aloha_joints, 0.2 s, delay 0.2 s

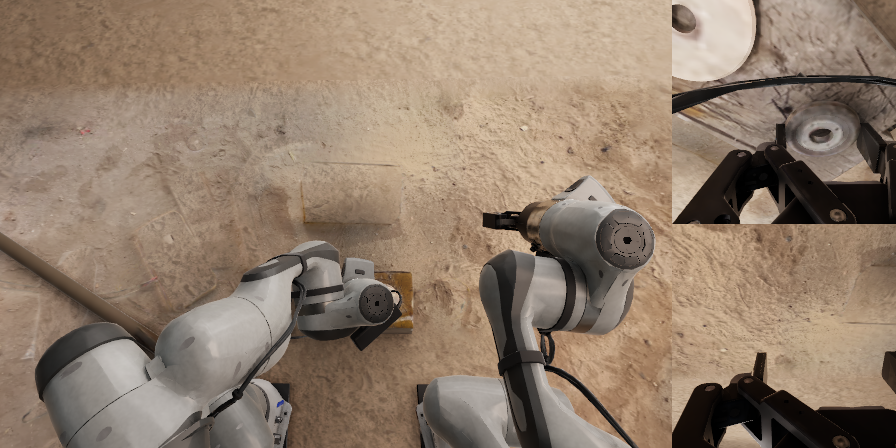R joints -5 -63 -8 -160 -4 126 -6, 349 -315 405, 48 -1 -87, 2 100 0, 87. L joints -47 -17 0 -166 38 145 -119, 265 42 120, 27 24 -93, -65 76 0, 59. Camera 0 10 1162, 41 3 -91, 1 -100 -3
[-0.819, -0.290, -0.008, -2.903, 0.658, 2.526, -2.069, 0.67, -0.081, -1.100, -0.132, -2.796, -0.062, 2.197, -0.103, 0.99]

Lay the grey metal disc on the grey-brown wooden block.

[-0.806, -0.252, -0.016, -2.900, 0.693, 2.556, -2.105, 0.53, -0.081, -1.100, -0.132, -2.796, -0.062, 2.197, -0.103, 1.00]
